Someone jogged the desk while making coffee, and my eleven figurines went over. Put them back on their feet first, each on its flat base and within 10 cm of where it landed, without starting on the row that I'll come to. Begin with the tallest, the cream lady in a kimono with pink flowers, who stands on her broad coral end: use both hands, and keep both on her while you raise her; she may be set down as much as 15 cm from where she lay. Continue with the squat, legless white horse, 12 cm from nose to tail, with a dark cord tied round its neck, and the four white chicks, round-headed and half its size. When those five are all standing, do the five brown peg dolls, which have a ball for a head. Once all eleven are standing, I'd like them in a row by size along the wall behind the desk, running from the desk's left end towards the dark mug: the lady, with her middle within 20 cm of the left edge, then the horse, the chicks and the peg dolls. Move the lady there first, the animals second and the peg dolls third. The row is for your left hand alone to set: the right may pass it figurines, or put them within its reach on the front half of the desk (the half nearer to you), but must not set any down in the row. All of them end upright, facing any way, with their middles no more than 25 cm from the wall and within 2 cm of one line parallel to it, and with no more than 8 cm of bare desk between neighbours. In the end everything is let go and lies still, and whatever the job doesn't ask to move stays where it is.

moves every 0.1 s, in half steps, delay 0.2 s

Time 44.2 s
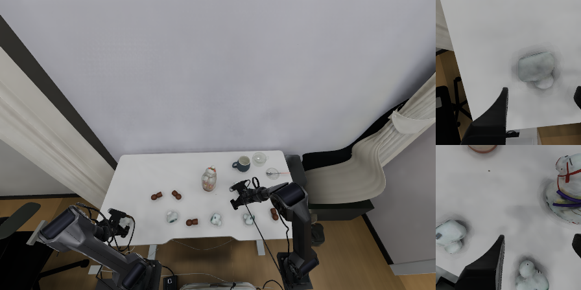C551 R535746344482597518582505556090 L373751311484588544594527480086

R517518451455472479500 L507506498529494485500
R518516452456472474500 L507506498529494485500
R520514453459470471500 L507506498529492485500
R520512453461470466500 L508504499529492485500
R520512453465470464500 L508502499530492484500
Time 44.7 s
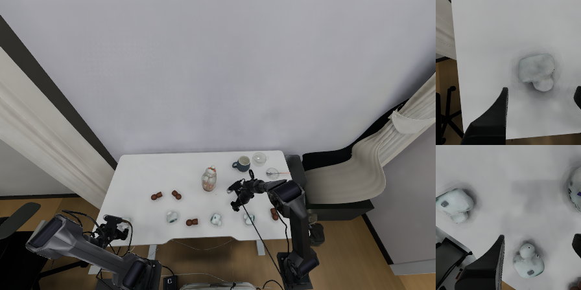C551 R536748339493600493571510570090 L373752309488581558597522489086

R520510456468470461500 L511502499529492483500
R523508459469470459500 L511502499529490483500
R523506462472472456500 L508500499529490483500
R526504464475474456500 L504498501529490485500
R524500473482482466500 L500498503522494490500
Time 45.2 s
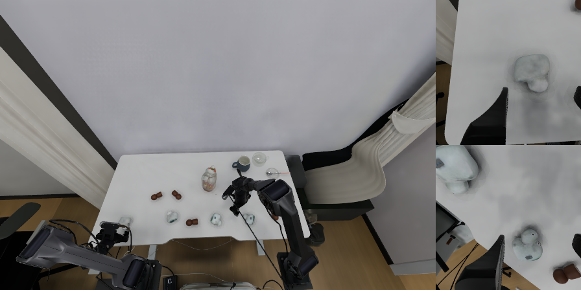C551 R537750334518596479556507583090 L375753308493571570599512498086

R525498474484482464500 L499496504521494492500
R524498473485480460500 L497498503524492491500
R523498477487486467500 L497496503519494493500
R524496479487486467500 L497496503519494493500
R522494482489486467500 L497496503518494492500
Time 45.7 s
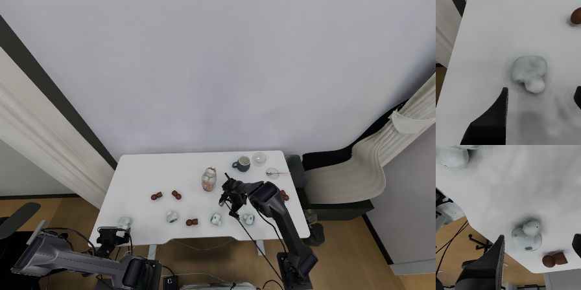C551 R537751330538590478544504590090 L376754308493564577600506504086

R523494486491492471500 L497496503515496495500
R522492487493496478500 L499496504511498496500
R519492490495500485500 L498496506508498499500
R518492492495502488500 L498496506507498498500
R518492492495502488500 L496496504507498498500
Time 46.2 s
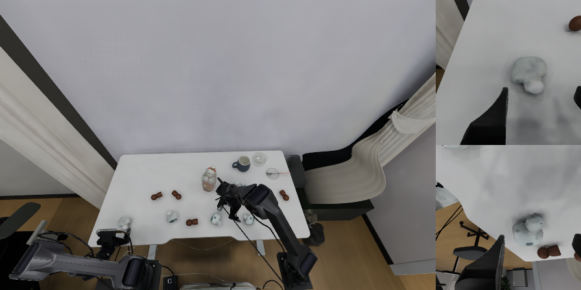C551 R538751329546586478539502592090 L376754307493561579600504506086

R519492493495504488500 L497496503
R517494493495502490500
R511496496495502493500
R505498497
hold
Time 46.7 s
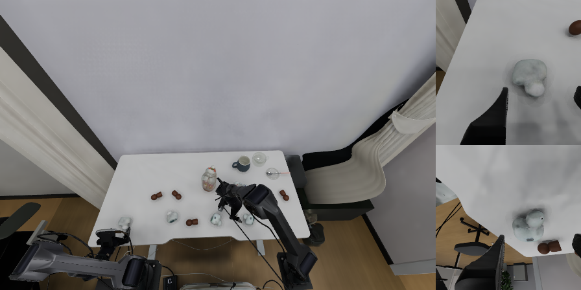C551 R540750328550583476540502592090 L375753308493559581600503507086

hold
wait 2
R514516493497502497500 L495512517500506500500
R528532487494506492500 L491524535500510500500
R537546482491506489500 L492534552500510500500
R544552480491506489500 L496538558499508499500
